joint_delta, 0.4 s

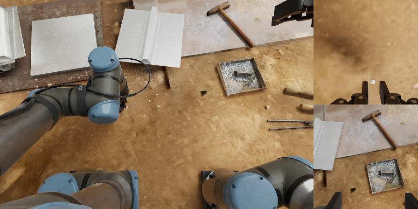R joints -74 -55 -110 -78 83 16, 379 -314 438, 48 0 -88, -2 -100 -1, 87. L joints -87 -86 -143 -43 89 -80, 330 130 46, 0 0 -100, 99 -12 0, 19. Camera 57 0 758, 35 -1 -94, 0 -100 1

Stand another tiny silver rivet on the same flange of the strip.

L501453482564500501499
